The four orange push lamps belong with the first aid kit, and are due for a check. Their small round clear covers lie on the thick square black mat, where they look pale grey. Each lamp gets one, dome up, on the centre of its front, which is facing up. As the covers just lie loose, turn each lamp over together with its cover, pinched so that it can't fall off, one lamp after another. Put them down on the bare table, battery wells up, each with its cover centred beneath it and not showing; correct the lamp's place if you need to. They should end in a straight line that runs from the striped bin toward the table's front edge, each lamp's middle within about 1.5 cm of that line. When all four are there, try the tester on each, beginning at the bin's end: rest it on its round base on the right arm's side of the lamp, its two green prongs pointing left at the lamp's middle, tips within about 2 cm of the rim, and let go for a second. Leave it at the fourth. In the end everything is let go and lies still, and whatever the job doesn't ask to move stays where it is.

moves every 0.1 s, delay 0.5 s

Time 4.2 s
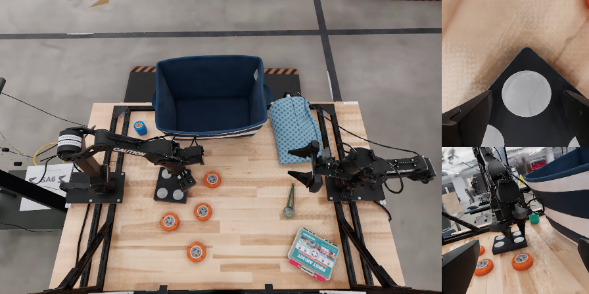C565 R553707332401502517517523596080 L459751337508599509557503418055

L500500500
L500500500500500500500
L500500500
L499499500
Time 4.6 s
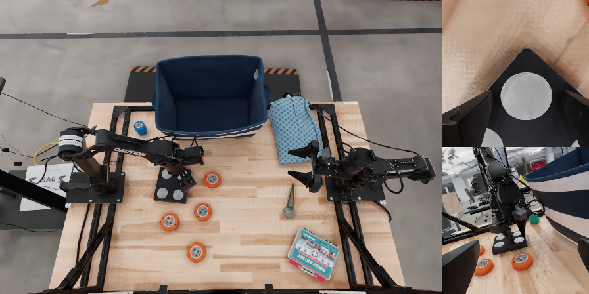C565 R553707332401502517517523596080 L459752337509599509557503418055

hold
L500501500
L500502500
L500502500500500501476
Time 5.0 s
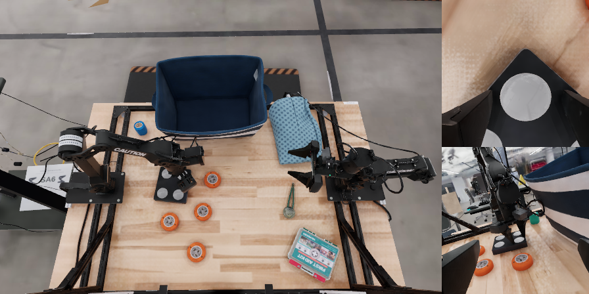C565 R553707332401502517517523596080 L460752337509599509557503418054

L499503500500499502476
L500499500500499501485
L499497500500500501492
L504489500500503501492
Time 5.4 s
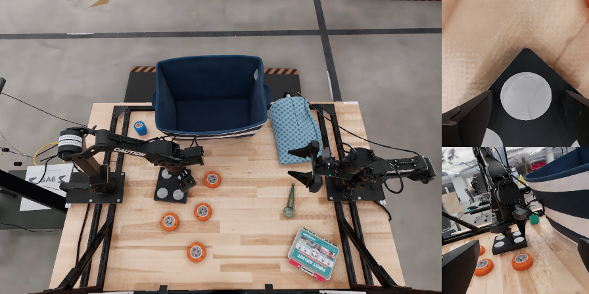C565 R553707332401502517517523596080 L459752337509599509557503418054

L510482499500505500492
L527482497500513499490
L540486495501519500490
L552491494501525500490
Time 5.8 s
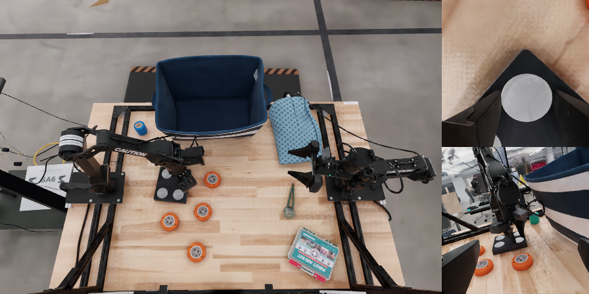C565 R553707332401502517517523596080 L459752337508599509558503418040

L556494494501527500490
L546499495500522500490
L536502495500518500490
L519504497500509501490
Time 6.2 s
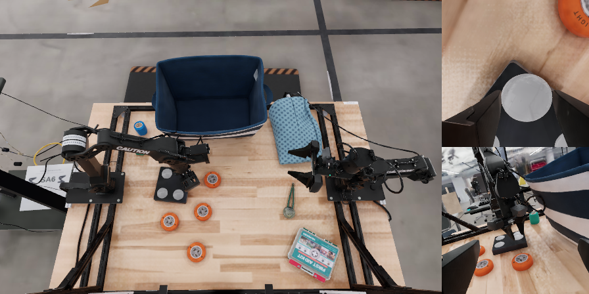C565 R553707332401502517517523596080 L466747337508599508548503412040

L509504500500504500490
L502503500
hold
hold
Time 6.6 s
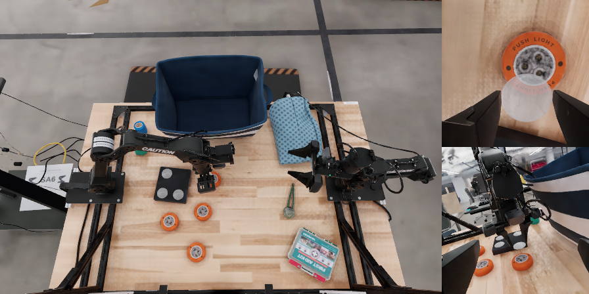C565 R553707332401502517517523596080 L485745334510599505516504401040

hold
hold
hold
hold
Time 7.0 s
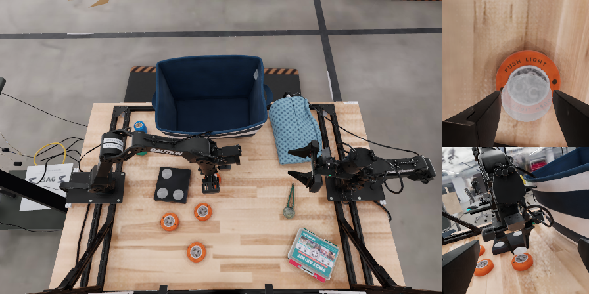C565 R553707332401502517517523596080 L489747334510599504510503401040

hold
L499503499
L499507498
L499512498
L500515498
L499512499500500500540
L500507500500500500540
L501502500500500500531
L500501501501500500511
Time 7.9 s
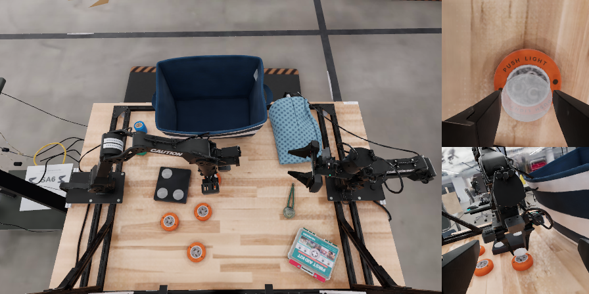C565 R553707332401502517517523596080 L488749333510599504510503401040

R499500500 L501502500501500497500
R497501499498500500500 L501503500501500494500
R489502498493499500472 L501506501501500487500
R482505498489499500472 L502508502501500481500
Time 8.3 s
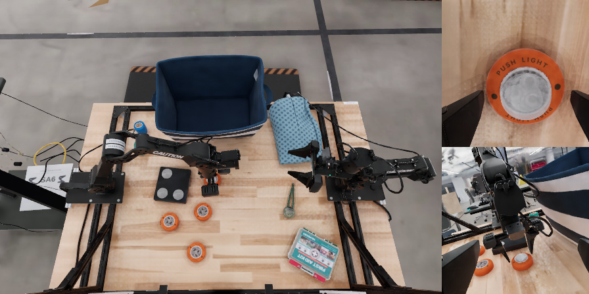C565 R553707332401502517517523596080 L488753333510599504510503401073

R473505497484498501482 L502508501502500482500
R468507496481497501500 L502506500501500486500
R466507496479497502500 L501502501501499492478
R466507495479498501500 L501501501500500497478
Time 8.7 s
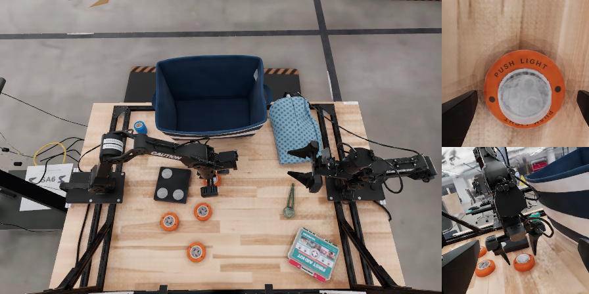C565 R552707332401503516516525595075 L488754332516599505510503401079

R466506495480498501500 L501496502500500499486
R466507495480497501500 L501492500500500499490
R466508496480497501500 L499481499500500500490
R466507495479498501500 L498470499501500500490
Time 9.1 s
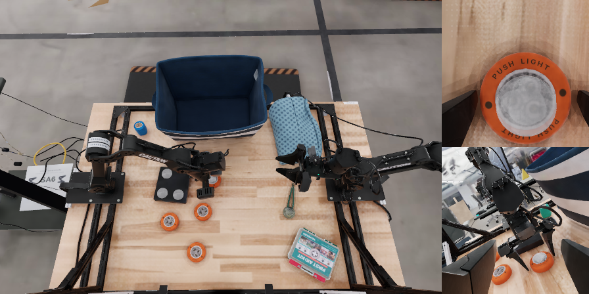C565 R542709331401504513513547587052 L489757333537593506510503401075

R466508495479498501500 L491460494500501499490
R465507495479498501500 L484455489500502499490
R466507496480498501500 L476453485500502500490
R466507495480497501500 L472452482500503500490
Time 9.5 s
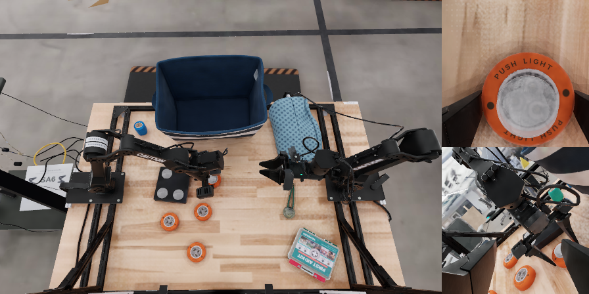C565 R528713329401507508511569571052 L489755333538592506511502401067

R466508496480497501500 L474459484
R466508496479498501500 L479465486500502500490
R466506495479498502500 L488479492
R466507495480497501500 L494489497
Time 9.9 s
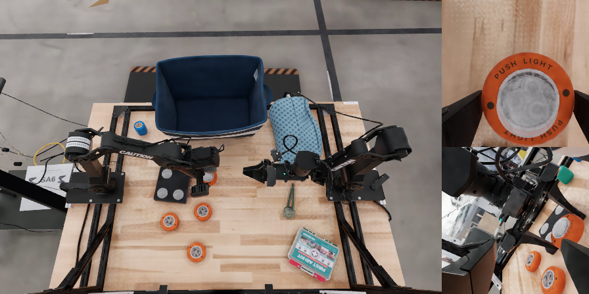C565 R515716327400508504509587549052 L484739330538592506509502400067

R472505496484498501500 L499496500
R478504497487498501500 L500498501
R488503498492499501500
R495501499497500500500
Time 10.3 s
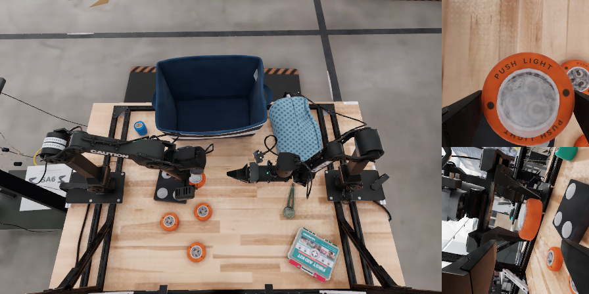C565 R501719325400506499506597522052 L475724323538592504505502400067

R499502500
R499501501
hold
hold
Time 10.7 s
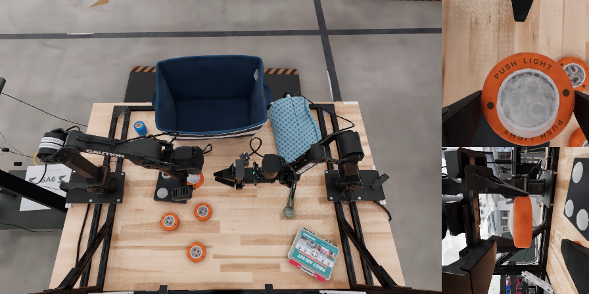C565 R491721324400504496504600501052 L474722323538592504505502400067

hold
hold
hold
hold
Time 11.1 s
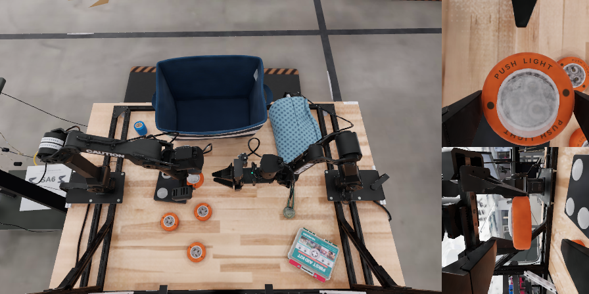C565 R490722324400505496505600500052 L474722323538592504505503400067

hold
R497498499
R495497499
R486494497
R479494496
R473496498
R471499498
R477500499
R483501500
R491501500500500500462
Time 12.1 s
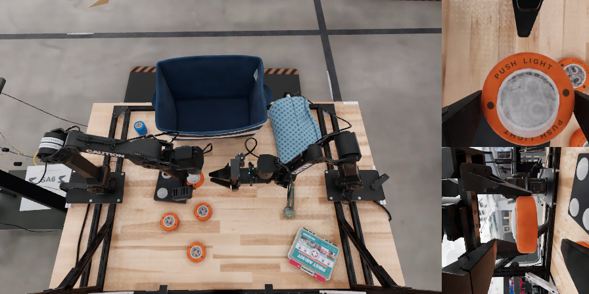C565 R486720323400504496504600500052 L474722323539592504505503400067

R496500500500500500462
R500501500500500500474
R500499500500500500490
R500500499500500500490 L500500500500500500514
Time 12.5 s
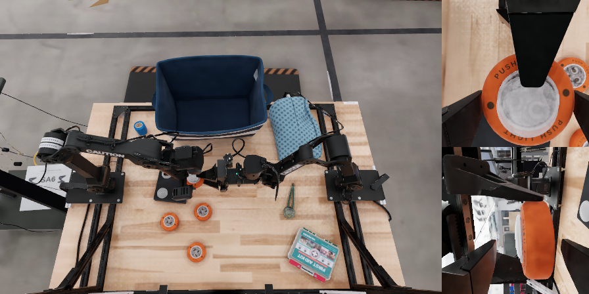C565 R476720323400505496505600500052 L474722323539592504505503400067

R500500499500500500490 L500501500500500500513
L500500500500500500510
hold
hold
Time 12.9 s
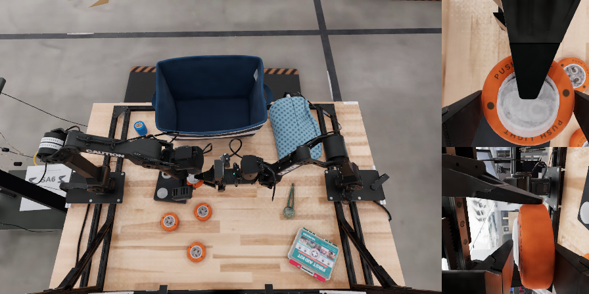C565 R475720323400505496505600500024 L474722323539592504505503400067

hold
hold
L498496500
L496492500
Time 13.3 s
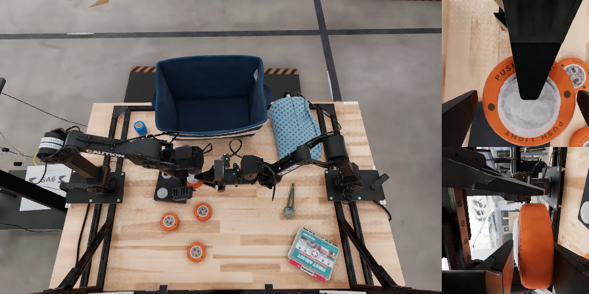C565 R475720323400505496505600500024 L474722323539592504505503400079

R502500502507500499490 L491482499501502500500
R505500503515500498490 L486473498
R510502505531498494490 L483484498502510503475
R514504507543498491490 L482498496503517505475
R517505509552496490490 L483519494504526507484
R519507509555495489490 L484532493505531508500
R519509509556492488490 L485539493505533510500
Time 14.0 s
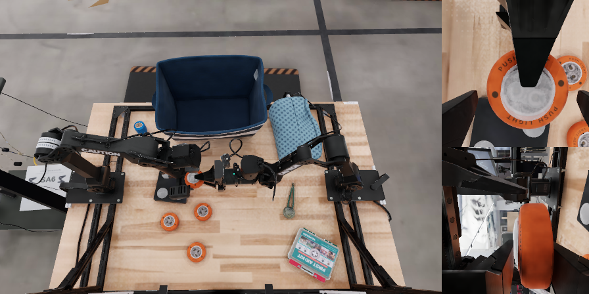C565 R475720323400506496506600506024 L472717323539592504505503400079

R519509509555490488490 L485538493505533510500
R519511510554487487490 L485537493505532509500
R518512510554485487490 L485538494506532509500
R518514510553482487490 L489532495505526507500
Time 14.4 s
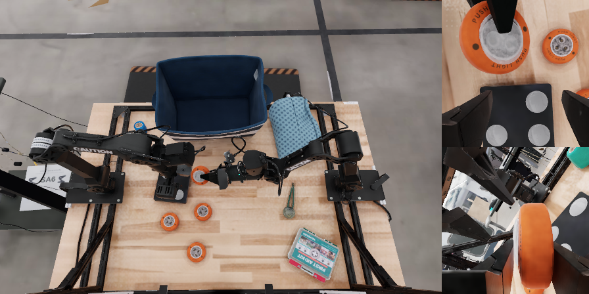C565 R481721326402520498515578561024 L465718321533595499478506403054

R519517510552481487490 L491528496503519505500
R519518509551478486490 L495519498501510503500
R519519510550477486490 L498511499501504501500
R517520508549474486490 L500504500
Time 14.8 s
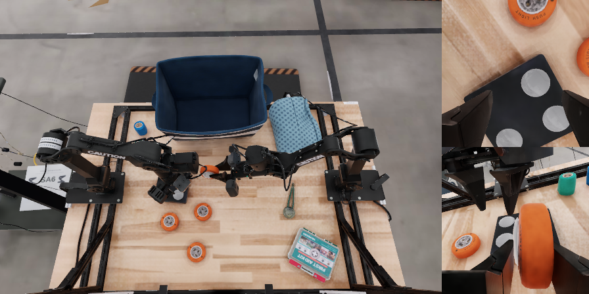C565 R489724330407537502507511599024 L459733319518598493437506423054

R515522508548472485490 L499502500
R510523506540474487490
R507525503532478489490
R504524502518487494490
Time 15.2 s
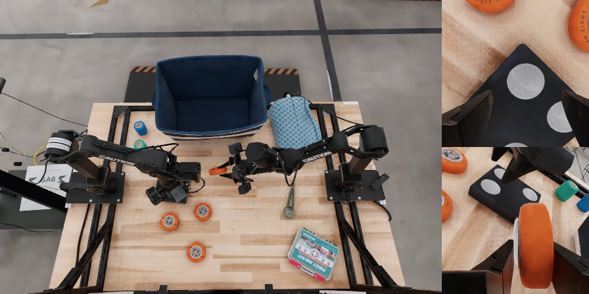C565 R496731333415551506473446580024 L456742317510599493420504440054

R503522500509493497490
R501516500503498499490
R500509500
R500505500
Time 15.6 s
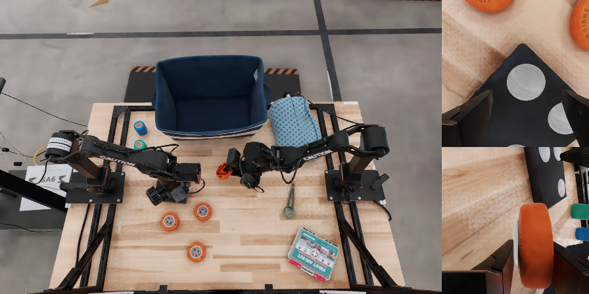C565 R502739336423563508440423522024 L456743317510599493420504440054

hold
hold
hold
hold
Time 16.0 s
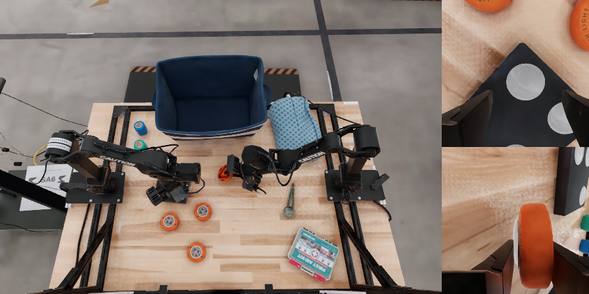C565 R503746336424565509436424506024 L455743317510599493420504440054

R500502500
R500505500
R500505500
R500505499
R499505499
R499506500
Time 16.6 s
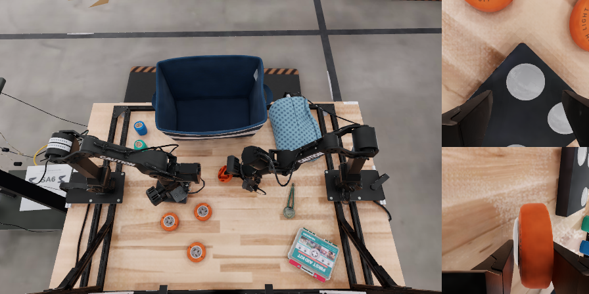C565 R503747336424565509435424506024 L455743317510599493420504440054

R500505500
R500504500
R500504500
R501503500
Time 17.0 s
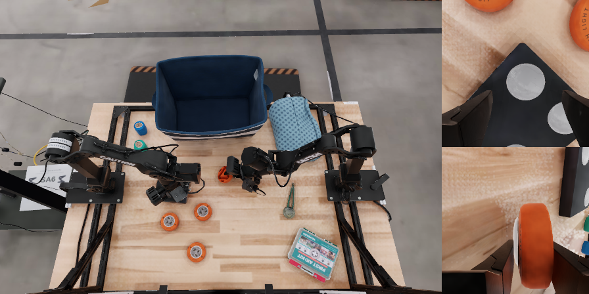C565 R502748336424565509435424506024 L455743317510599493420504440054

R500502499
R500505499
R500504500
R500504501
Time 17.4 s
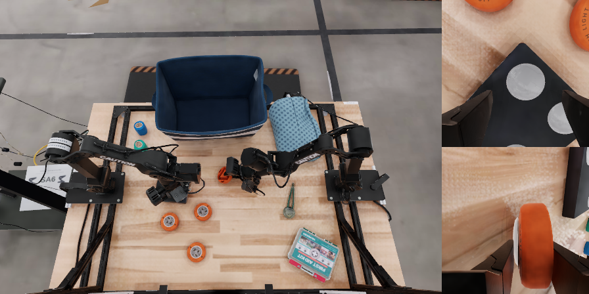C565 R502750336424565509435424506024 L455743317510599493420504440054

R500500500
R500500500
hold
hold
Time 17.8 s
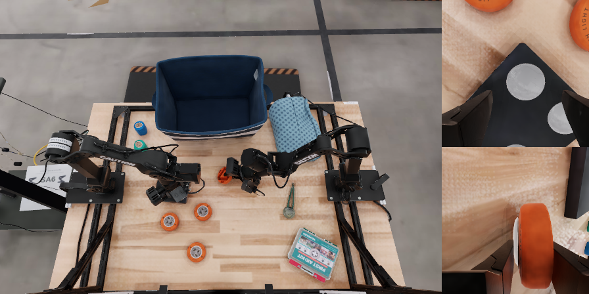C565 R502751336424564509436424506024 L455743317510599493420504440054

hold
R501502500500500500514 L500503500
R501501500500500500506 L501508500
L501515499
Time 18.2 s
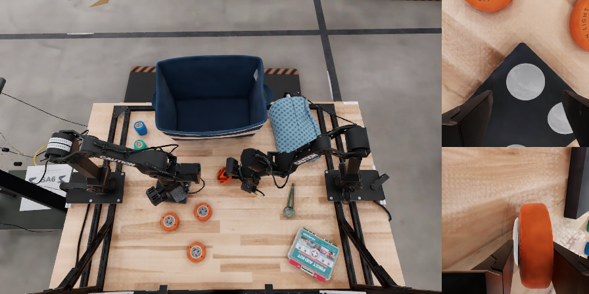C565 R502751336424564509436424506024 L455743317510599493420504440054

L501520498
R503501499499500492524 L501519499
R508504499499500484524 L501516500
R523502498499500487515 L501510499499500500477
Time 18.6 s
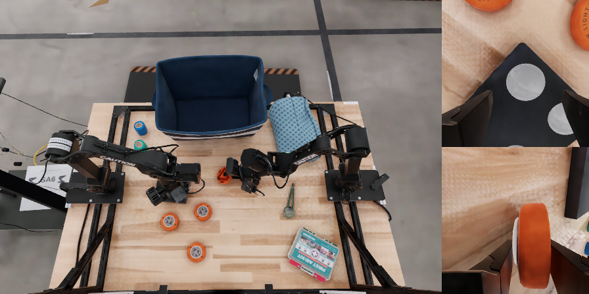C565 R502752336424565509436424506029 L455744317510599493420504440054

R537500497500500495500 L500505500500500500476
R539484497500500506500 L500500499499500500485
R534470498501500512500 L499499499499500500492
R522461499502500520500 L499496500500500500492
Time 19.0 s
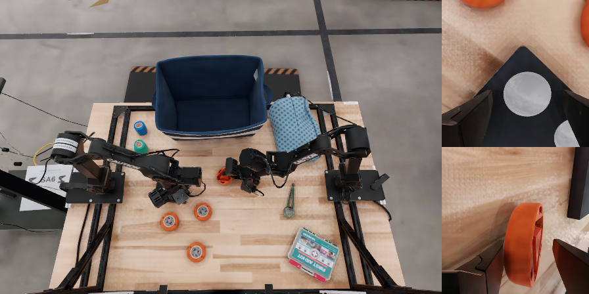C565 R503752336429570509431428507045 L456751317510599493420504440054

R513459499502500525500 L500492500500500501492
R506474500501500517500 L506485497500496500490
R502491500500500506500 L511480493500491500490
L523483485499481500490
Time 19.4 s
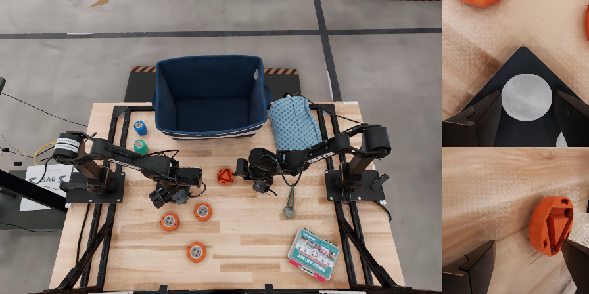C565 R516748335431572509428431507053 L456752317510599493420504440040

L531489480499473501490
L537493477499468500490
L539495476499466500490
L533499479499470501490
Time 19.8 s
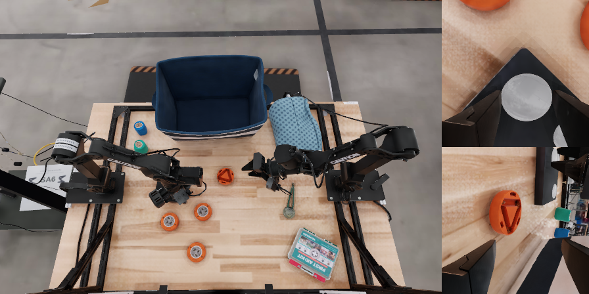C565 R520736334415552510448414505053 L457748316510599493422503438040

L528501481499475501490
L517503490500486500490
L508504495500493500490
L502503499
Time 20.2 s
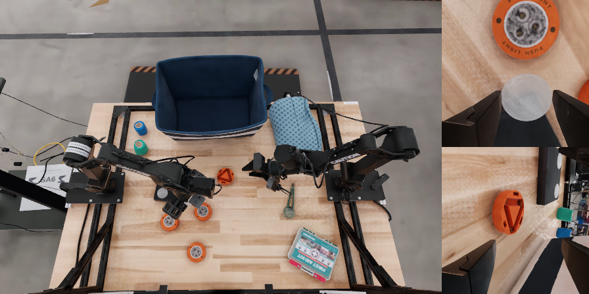C565 R520736334415552510448415505053 L470744308511599497450503413040

hold
hold
hold
hold
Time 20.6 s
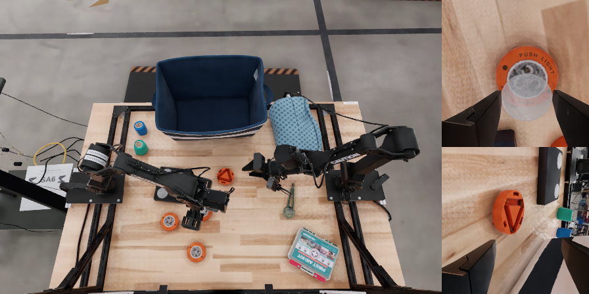C565 R520736334415552510448415505053 L479745302511599501477503403040

L500504499
L500507499
L499513498
L499516498
L500513499500500500540
L500508499500500500540
